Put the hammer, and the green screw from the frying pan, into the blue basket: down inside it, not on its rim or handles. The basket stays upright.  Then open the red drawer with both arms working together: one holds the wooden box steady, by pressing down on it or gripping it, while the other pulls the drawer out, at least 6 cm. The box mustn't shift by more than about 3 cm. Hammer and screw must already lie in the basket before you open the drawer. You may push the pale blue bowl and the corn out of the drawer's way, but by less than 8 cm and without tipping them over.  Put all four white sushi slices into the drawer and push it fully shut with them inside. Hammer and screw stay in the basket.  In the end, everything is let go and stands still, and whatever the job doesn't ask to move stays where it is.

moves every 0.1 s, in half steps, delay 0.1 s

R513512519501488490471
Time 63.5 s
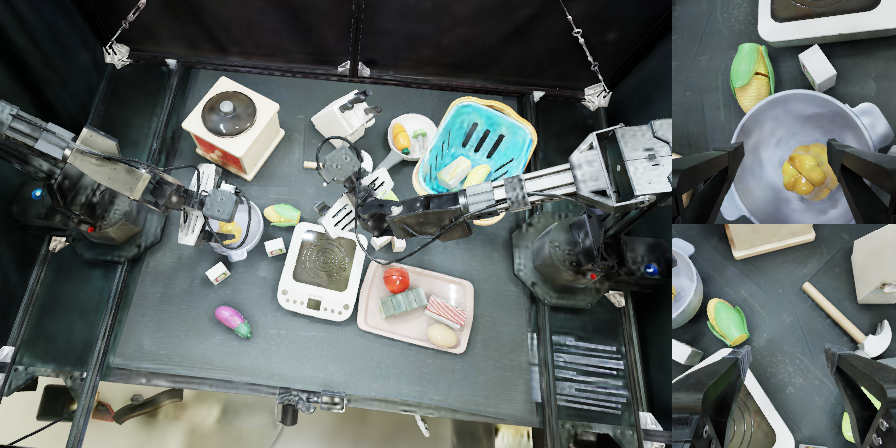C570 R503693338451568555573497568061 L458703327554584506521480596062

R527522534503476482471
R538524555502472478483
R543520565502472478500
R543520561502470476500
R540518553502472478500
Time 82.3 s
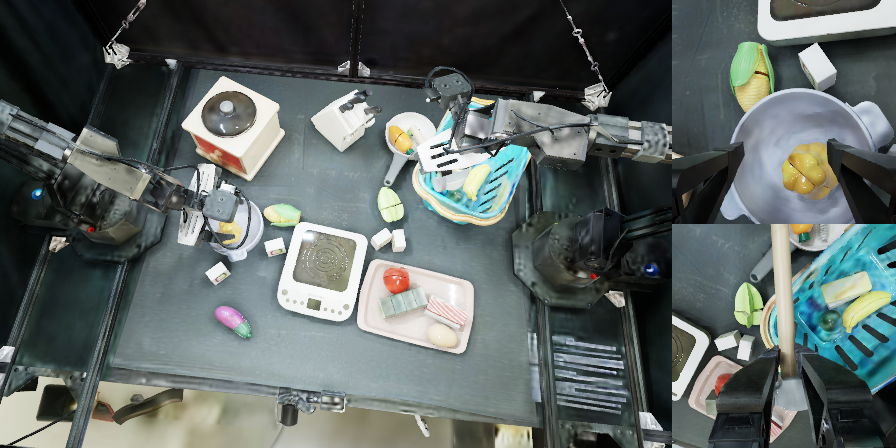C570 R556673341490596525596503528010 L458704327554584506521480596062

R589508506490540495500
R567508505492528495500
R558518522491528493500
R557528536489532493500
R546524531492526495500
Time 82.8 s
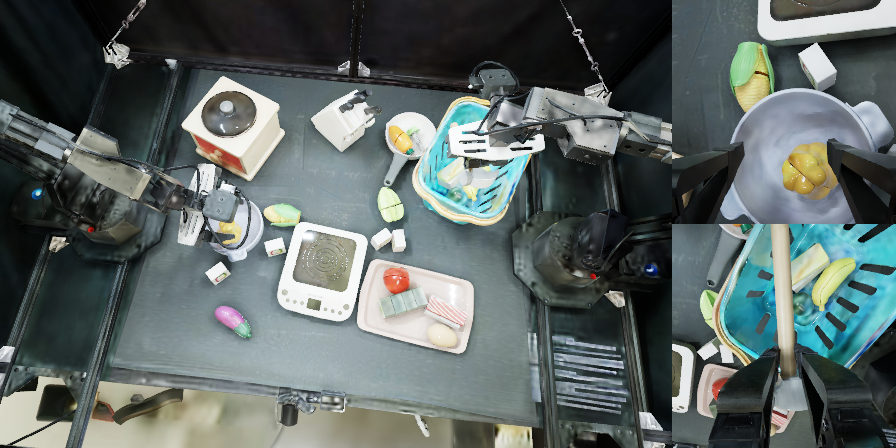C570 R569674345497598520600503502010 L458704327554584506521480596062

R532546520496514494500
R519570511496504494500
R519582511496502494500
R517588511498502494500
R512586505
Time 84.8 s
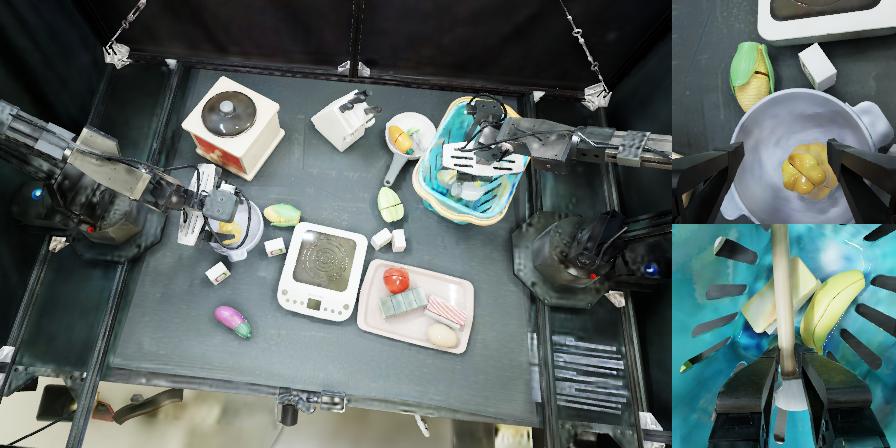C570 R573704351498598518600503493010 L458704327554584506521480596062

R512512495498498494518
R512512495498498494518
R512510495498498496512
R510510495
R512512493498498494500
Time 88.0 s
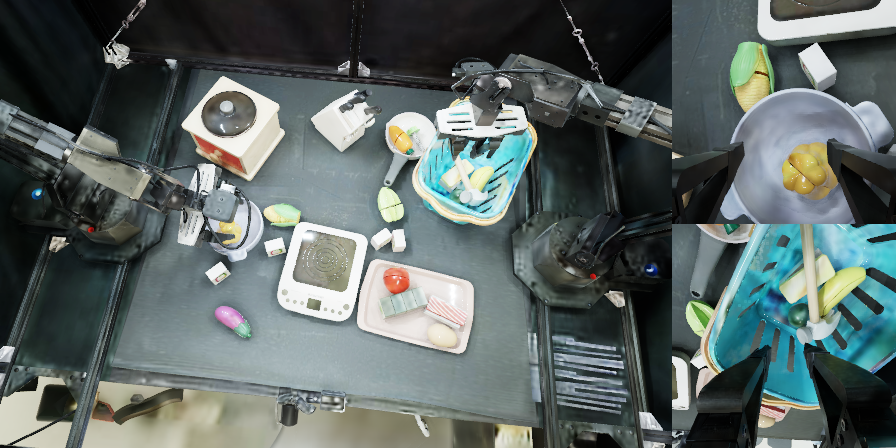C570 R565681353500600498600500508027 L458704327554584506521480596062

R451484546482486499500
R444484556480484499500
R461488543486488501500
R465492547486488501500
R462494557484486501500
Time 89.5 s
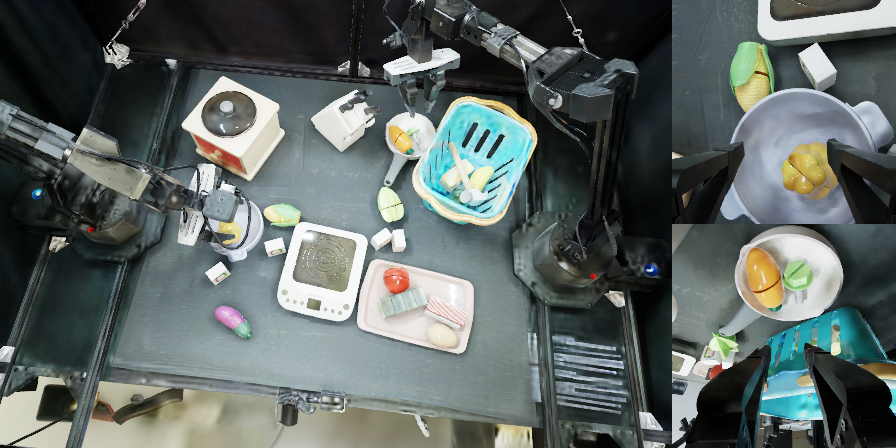C570 R551696384509590458592508538027 L458704327554584506521480596062

R511526507490490505500
R510524505492490503500
R508520505492492503500
R508516505494494502500
R506506504496496504500
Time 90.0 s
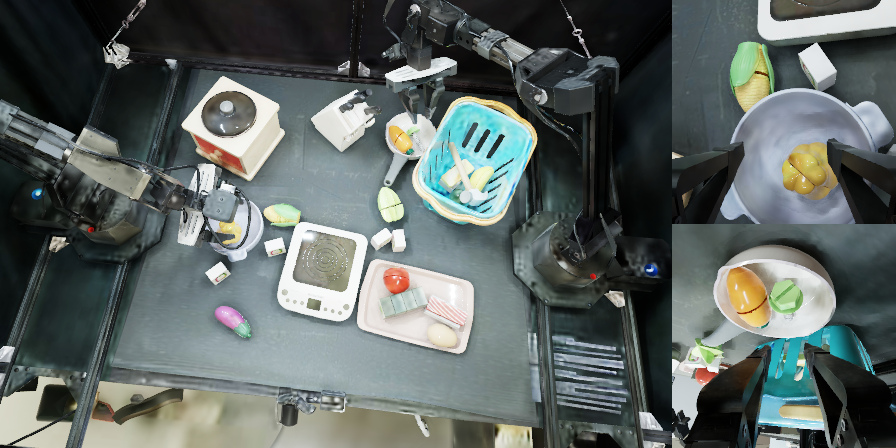C570 R554703385512587453590511542027 L458704327554584506521480596062

R502502502498496504500
R502502502496496504500
R504506500496494502500
R504504502496494502500
R504504504496494504500
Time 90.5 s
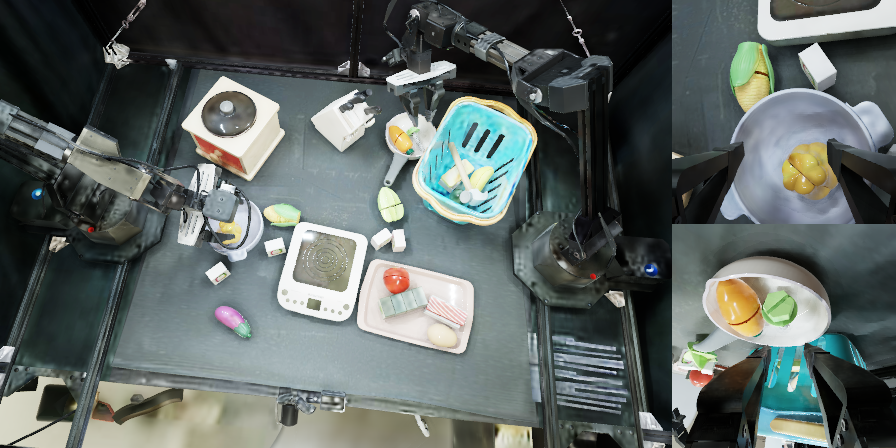C570 R555706386513586451589512543027 L458704327554584506521480596062

R502498502
R500492504
R498488502
R496488500
R496486500
R498488500
R498488500
R498488500
R496486500
R496486500
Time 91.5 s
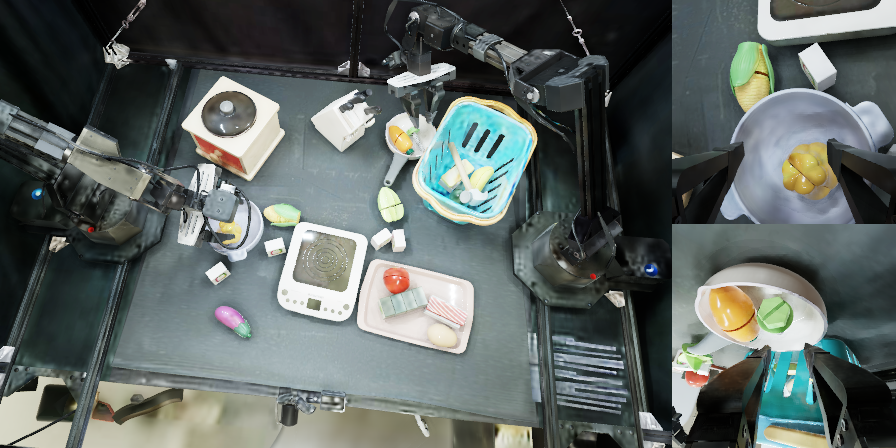C570 R555708386513586450589513544027 L458704327554584506521480596062

R498488500
R498488502
R498488502
R501500492499510510500
R503512480493520519500
R506516477495522518500
R504512478497516516500
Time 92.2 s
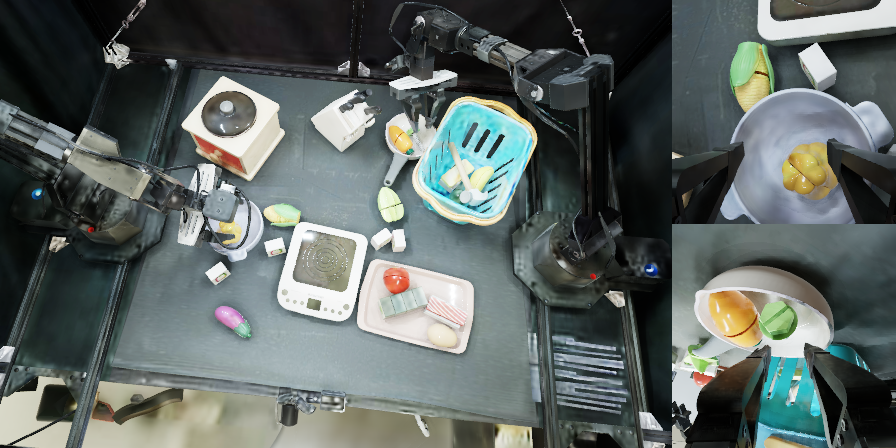C570 R556711384503584446591520536027 L458704327554584506521480596062

R500510478497510512500
R499502482499504508500
R499500486500502506500
R501498488
R499500490
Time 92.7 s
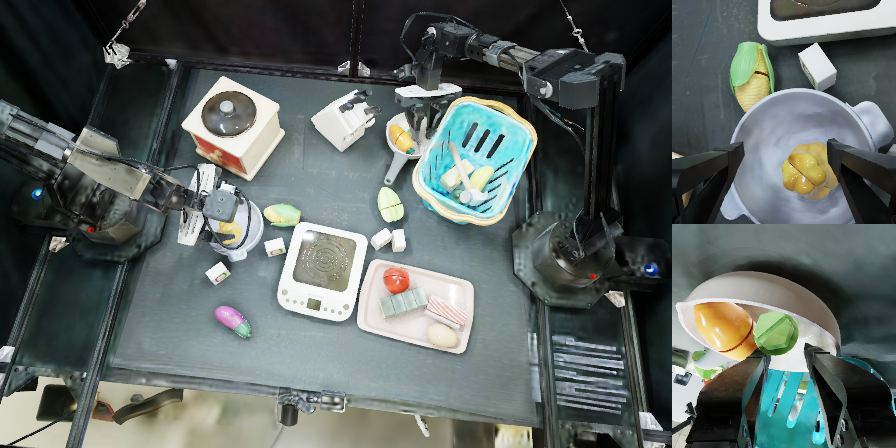C570 R556715381496584445592524531027 L458704327554584506521480596062

R499496492
R499498490
R499500486
R499500486
R499500488
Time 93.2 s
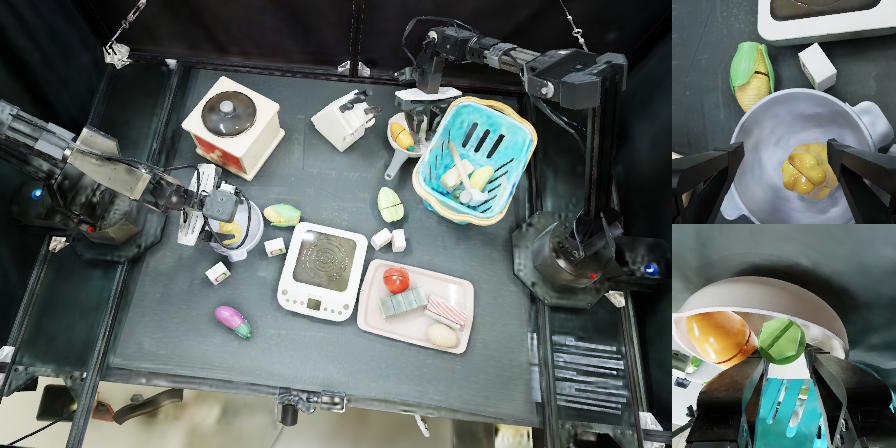C570 R556716380495584446592525530027 L458704327554584506521480596062

R499498490
R499498488
R501498490
R499496490
R499498490
R499498488
R499496490
R499498490
R501498490
R501498490
R499496490
R499498490
R499498490
R499496490
R499498484
R499500480
R501498484
R499498482
R499498484498496500494
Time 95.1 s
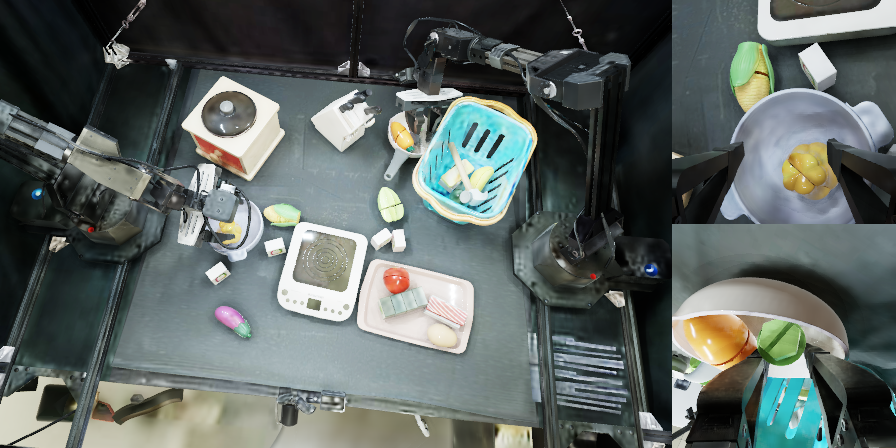C570 R556717380494584447592525530027 L458704327554584506521480596062

R497498486498496500494
R497498488498496500487
R497498488498496500488
R497498490498496500490
R499498490498498500493
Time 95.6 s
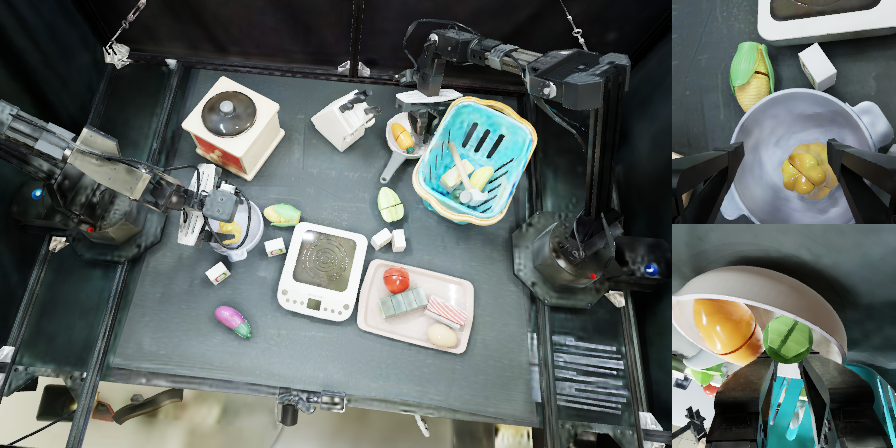C570 R556717379495584446592525530011 L458704327554584506521480596062

R497498490498496500494
R497498490498496500495
R497498490498498500495
R499476508498496500504
R500458524
R490436533
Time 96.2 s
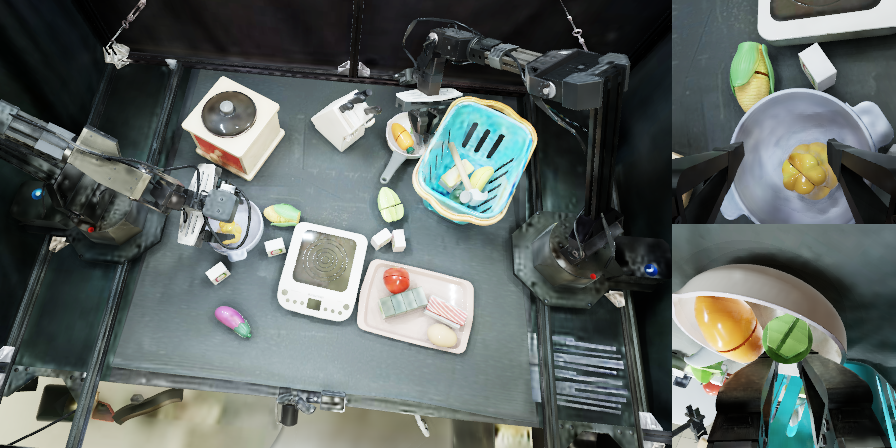C570 R556714380496584445592525531010 L458704327554584506521480596062

R484424531
R482430523
R483442513
R488466505
R492482501
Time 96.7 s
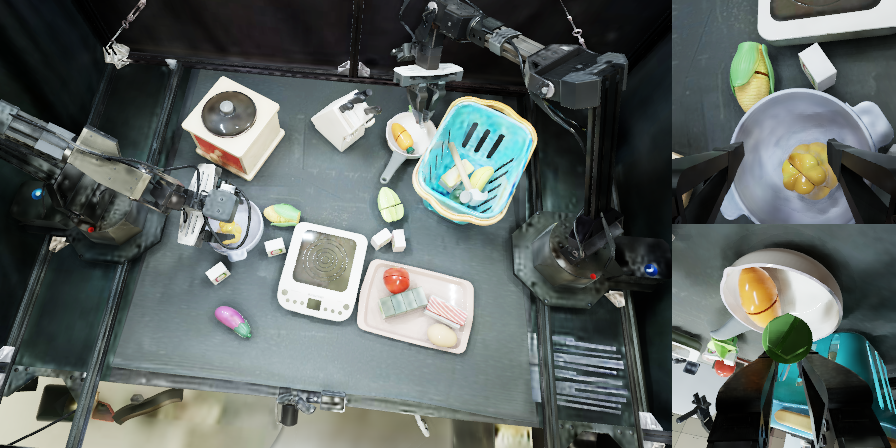C570 R553702386496584445592525531010 L458704327554584506521480596062

R494490498
R496492496
R496492496
R494490496
R496492496
R496492496
R496492496
R496492496
R496492496
R496490496
R496492496
R496492496
R500458496510498501500
R503426492518496503500
R515386483530492502500
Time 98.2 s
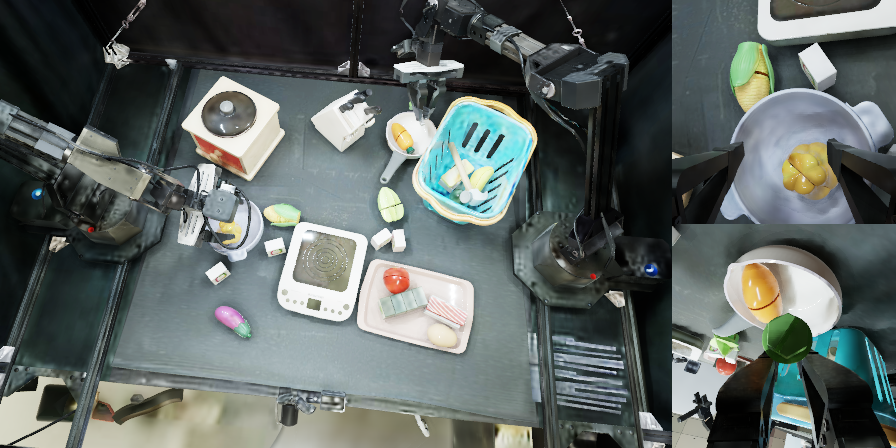C570 R554698386496586449592524532010 L458704327554584506521480596062

R522366474536490501500
R545376453540486501500
R566398437542486499500
R571438435536488499500
R568472439530490500500
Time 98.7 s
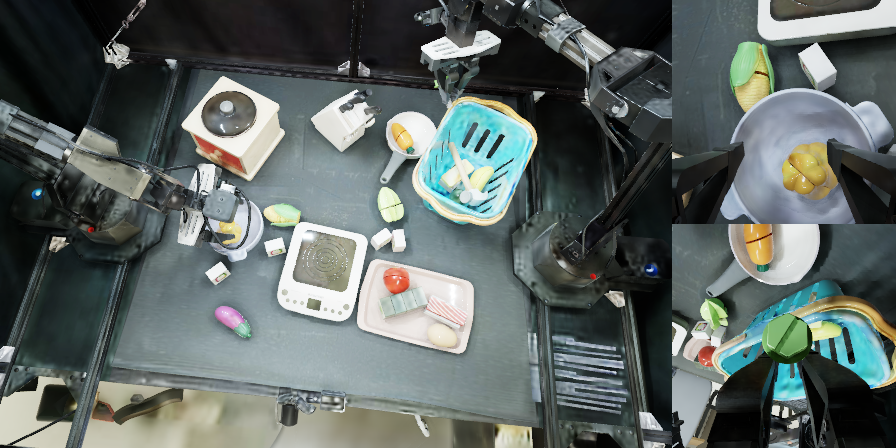C570 R564674378498597475589513544010 L458704327554584506521480596062

R566494441524490498500
R547500456518492499500
R545510457516492499500
R551522452518492499500
R558526448522492498500
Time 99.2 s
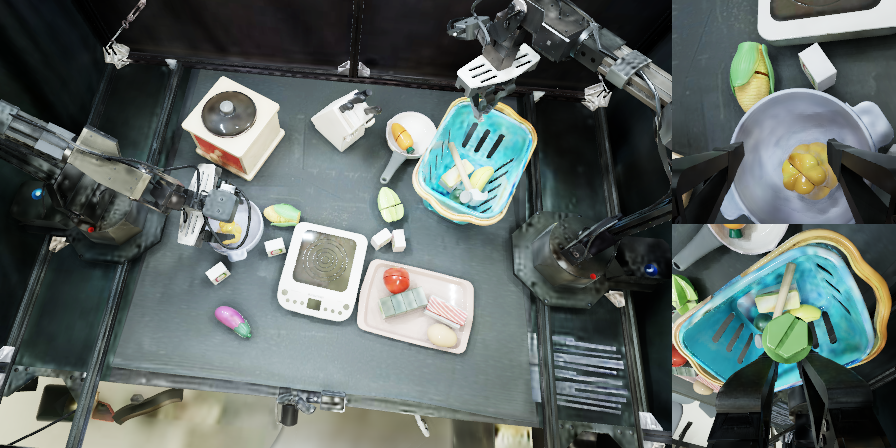C570 R577674368499600491588505548010 L458704327554584506521480596062

R539522463514492499500
R522546476508494499500
R515572485504496498500
R513586485504494498500
R509564487504496498500
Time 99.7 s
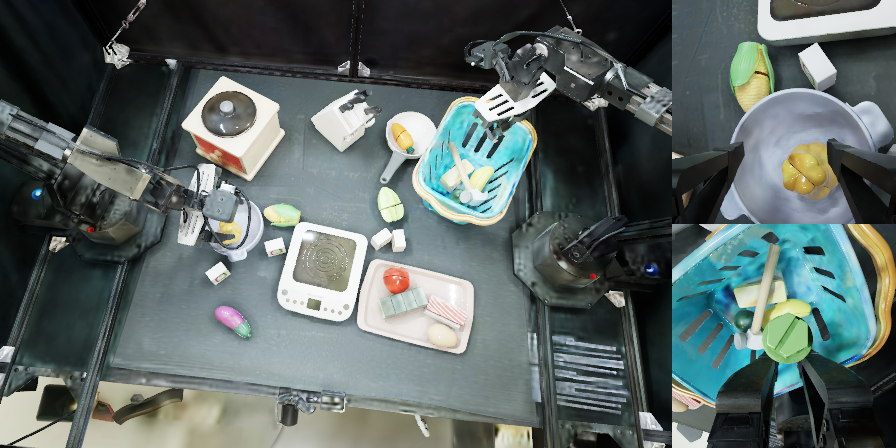C570 R583684363499600499587501550010 L458704327554584506521480596062

R503564492
R503572492
R501578492
R501564492
R501554492
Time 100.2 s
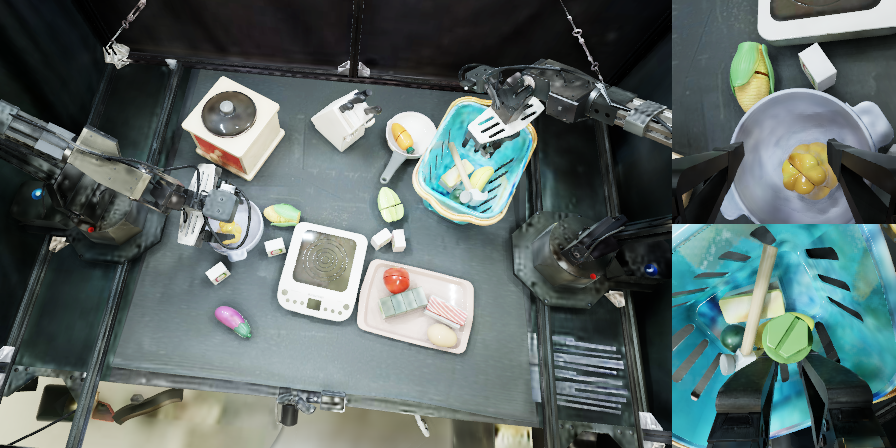C570 R584696362498600502586501551010 L458704327554584506521480596062

R503550492
R503544492
R503538492
R503528492
R501526492
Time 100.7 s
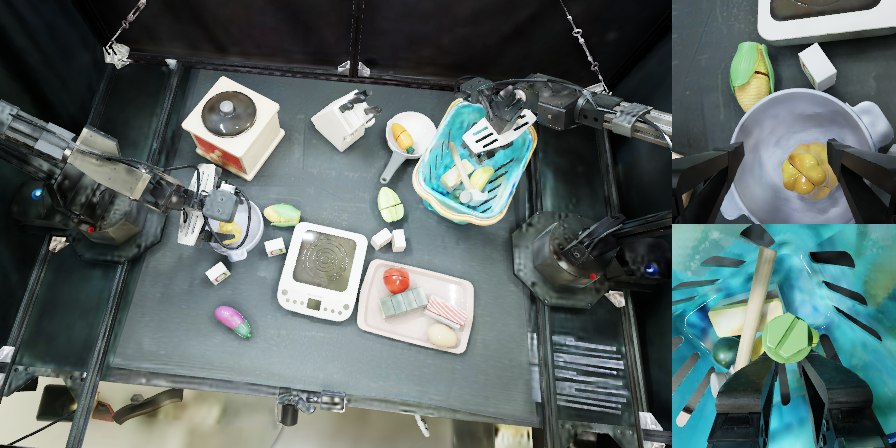C570 R584703362498600502586501551010 L458704327554584506521480596062

R501526492
R503528490496496496500
R503528490496496496500
R503528490
R503522490
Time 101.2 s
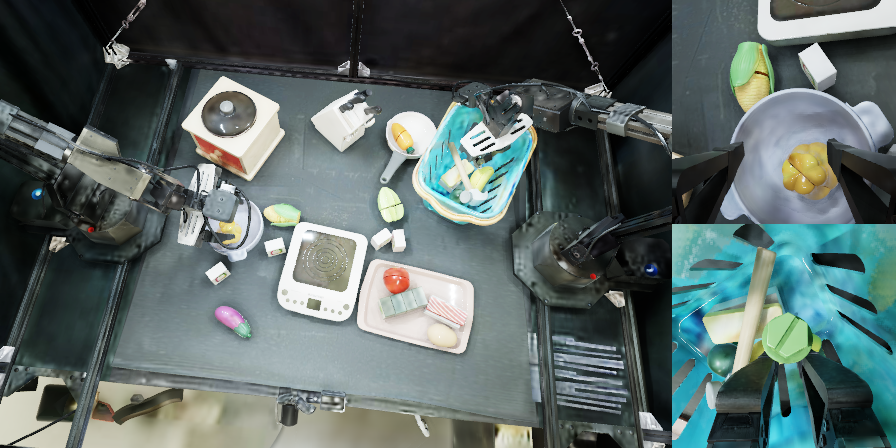C570 R584707362498600501586501551010 L458704327554584506521480596062

R503516490
R503512490
R501510492
R503510492498498498518
R503510490498496498518
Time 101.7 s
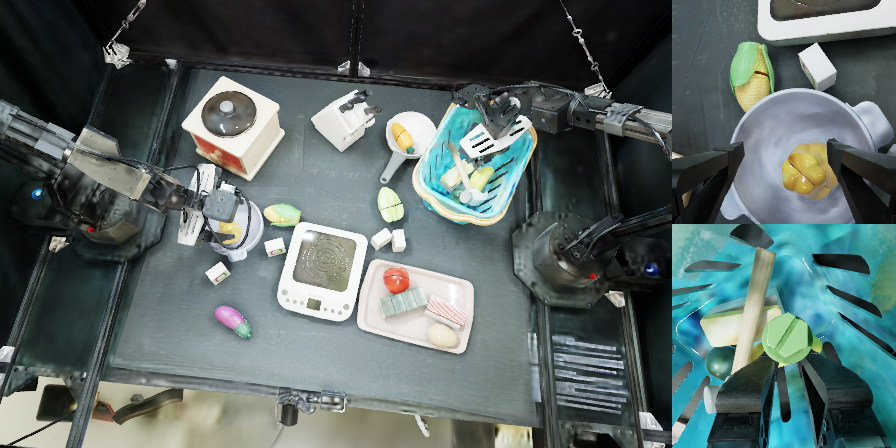C570 R584707362499600501586501551015 L458704327554584506521480596062

R503510492498496498512
R501510492
R503510492
R503510492
R503508492
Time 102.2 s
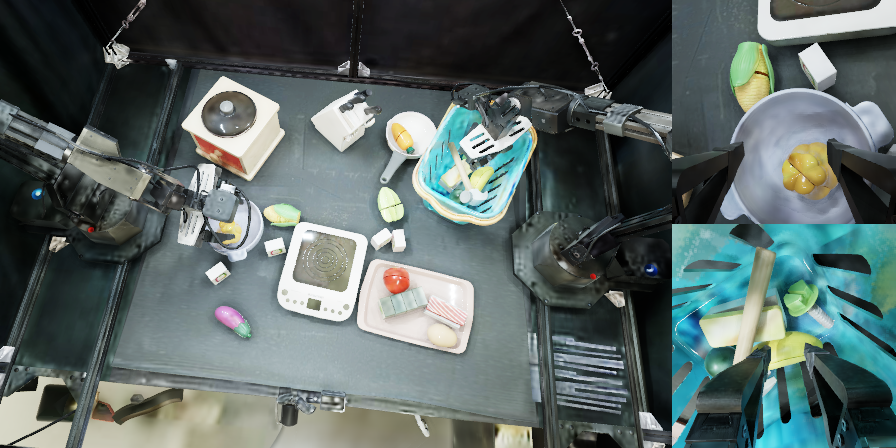C570 R584708362499600501586501551027 L458704327554584506521480596062

R503508492
R503508492
R503508492
R503508492
R501508492
R500504496
R500504496
R502504498
hold
hold
R500504498
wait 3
R500472498 L496490500506512506500
R500442498 L492482501513524511500
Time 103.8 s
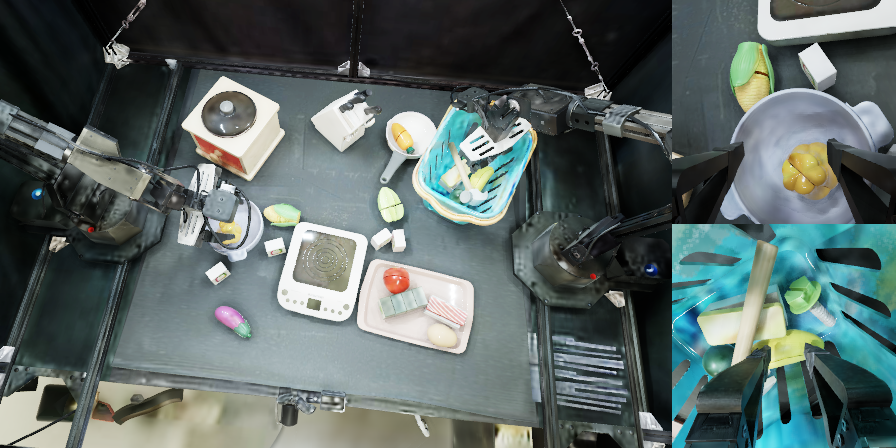C570 R585708360500600500585500552027 L457704327553585506524478595062

R496442502 L496480500511518509500
R493432509507496508500 L498480502507514508500
R491422511511494511500 L498480504509516507500
R491410511515492513500 L498478506509518509500
R493430511511494511500 L500482504506512506500
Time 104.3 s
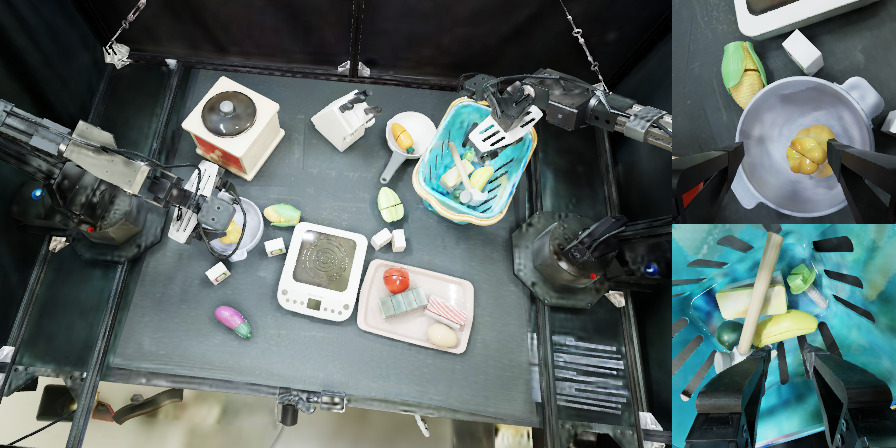C570 R584694360496600503583501556027 L455701327547588505542472586062

R477436520511494511494 L498484506506510506500
R462436529511492513494 L498484506509516507500
R452428536515490515487 L499482508509518509500
R460442529513492513488 L501484508506512506500
R454450529511492511490 L499484508506512506494
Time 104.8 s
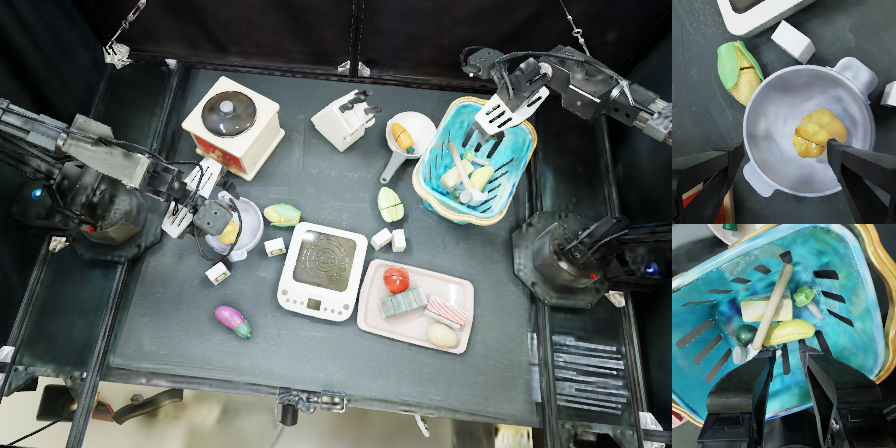C570 R578682365488599510579503561013 L454699329541591506555470578062

R442448536511492513492 L499486508508516505494
R435446543513490515494 L497484510509518507500
R448458534511492511500 L501488508506512506500
R442458534511492513500 L499488510506512506500
R435458537513492513500 L499488510509516507500
